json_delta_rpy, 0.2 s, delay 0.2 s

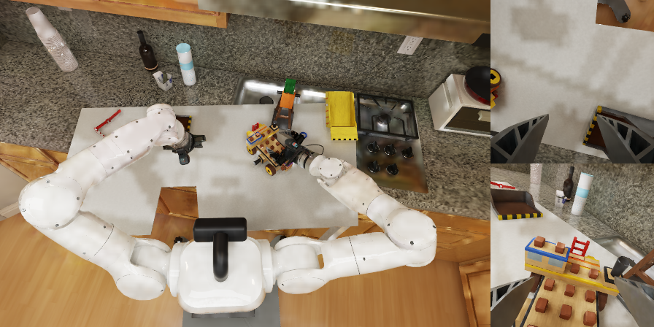R 498 -198 143, 72 58 -38, 69 -68 25, 82. L 442 126 198, 33 -10 -94, -13 98 -15, 49. Camera -117 -39 1085, 48 -3 -88, -3 -100 2

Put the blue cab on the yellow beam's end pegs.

{"right": {"position": {"x": 1.6, "y": -19.5, "z": 4.8}, "rotation": {"roll": -6.0, "pitch": -0.9, "yaw": 3.7}}, "left": {"position": {"x": 7.7, "y": -23.4, "z": -7.1}, "rotation": {"roll": 0.6, "pitch": -1.0, "yaw": -7.1}, "grip": 0.56}}
